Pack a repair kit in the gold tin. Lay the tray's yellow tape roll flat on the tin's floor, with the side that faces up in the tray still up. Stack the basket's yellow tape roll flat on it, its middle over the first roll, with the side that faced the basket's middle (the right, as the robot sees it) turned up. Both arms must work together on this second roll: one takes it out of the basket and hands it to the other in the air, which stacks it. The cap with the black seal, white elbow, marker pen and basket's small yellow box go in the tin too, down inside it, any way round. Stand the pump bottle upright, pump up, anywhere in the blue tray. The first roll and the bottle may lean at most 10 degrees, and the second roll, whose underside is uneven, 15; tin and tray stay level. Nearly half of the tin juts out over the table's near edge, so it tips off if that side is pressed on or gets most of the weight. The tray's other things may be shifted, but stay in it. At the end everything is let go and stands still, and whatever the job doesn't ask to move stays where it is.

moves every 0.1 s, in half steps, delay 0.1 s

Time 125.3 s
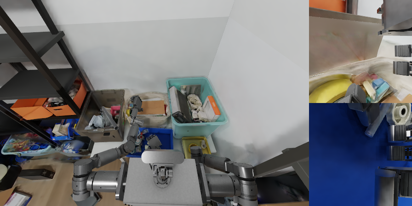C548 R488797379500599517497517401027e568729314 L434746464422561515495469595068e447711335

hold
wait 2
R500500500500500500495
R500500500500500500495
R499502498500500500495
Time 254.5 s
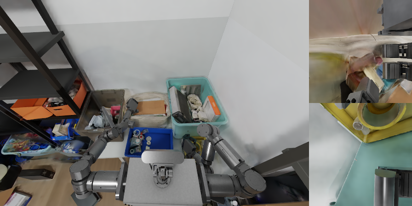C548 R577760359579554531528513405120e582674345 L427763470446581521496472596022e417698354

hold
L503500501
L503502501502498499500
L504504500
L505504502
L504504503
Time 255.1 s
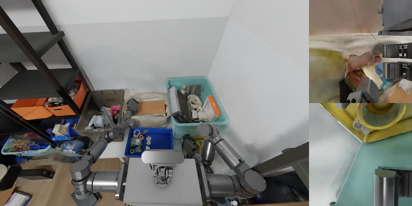C548 R577760359579554531528513405120e582674345 L427763470446581521495472596022e418700353

L502506499
L502504499
L502504499
L500504500
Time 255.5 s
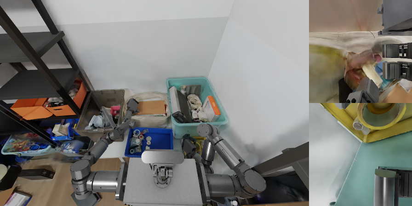C548 R577760359579554531528513405120e582674345 L428764470446581521495472596022e420702352

hold
L500504500
L500504500
L502504499
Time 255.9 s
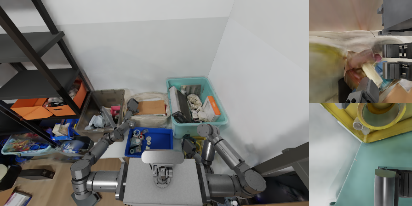C548 R577760359579554531528513405120e582674345 L428764470446581522495471596022e420703352

hold
hold
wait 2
L497500499501500497500
L496500500
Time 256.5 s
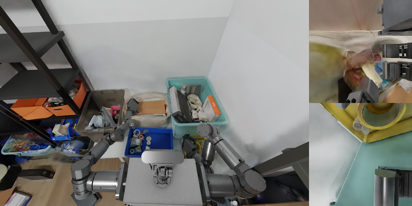C548 R577760359579554531528513405120e582674345 L428764471446581522495471596022e421704352

L496500500503500496500
hold
L495502498501502497500
L496500500
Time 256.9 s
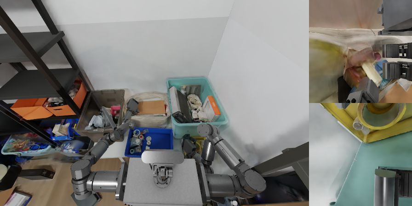C548 R577760359579554531528513405120e582674345 L428764470448582523495470595022e420704352

L494498501503502496500
L497502499
L497504499
hold
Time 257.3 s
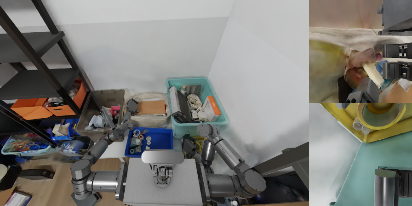C548 R577760359579554531528513405120e582674345 L427764470451583525496469595022e418704352

hold
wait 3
L499500503
hold
hold
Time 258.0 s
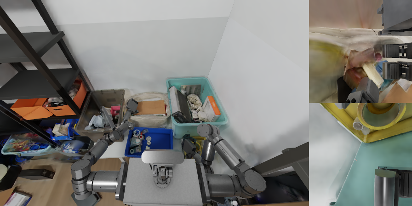C548 R577760359579554531528513405120e582674345 L427764470451583525496469595022e419705352

L500502500498500501493
L500502500498500501493
L499502498500500500493
hold
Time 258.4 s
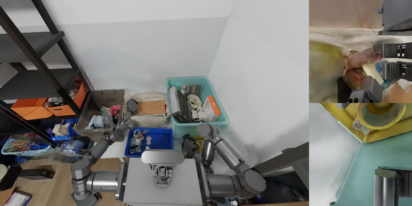C548 R577760359579554531528513405120e582674345 L427764471450583525496469595015e419705352

L500500500500500500495
hold
hold
hold
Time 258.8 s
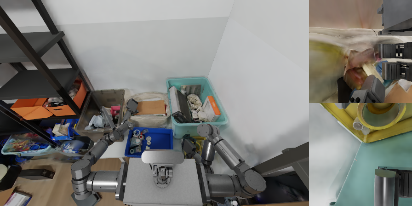C548 R577760359579554531528513405120e582674345 L427764470450583525496469595009e419705352

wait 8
L499500503
L499498503
L498500501
L499498503
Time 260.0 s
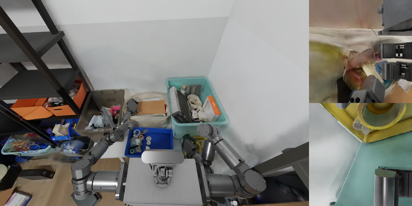C548 R577760359579554531528513405120e582674345 L427764471450583525496469595009e419705351

hold
hold
hold
hold
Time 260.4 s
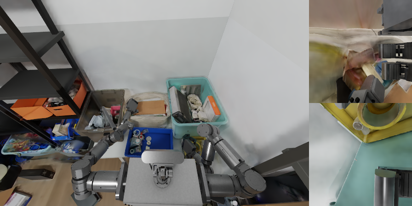C548 R577760359579554531528513405121e582674345 L427764471451583524496470595009e419706351

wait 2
L502500499
L504498500
L504498500
L504498500
L504498500
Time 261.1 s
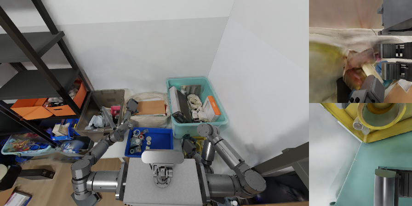C548 R577760359579554531528513405121e582674345 L427764471450583524496470595009e419706351

L504498500
L503498501
L504498500
L506498499
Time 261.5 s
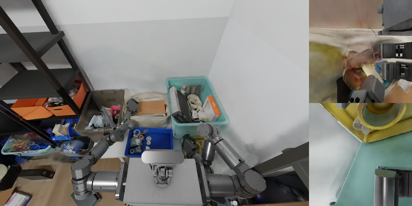C548 R577760359579554531528513405121e582674345 L427764471450583524495470595009e420706351

L506500499
hold
L504500500
L504498500
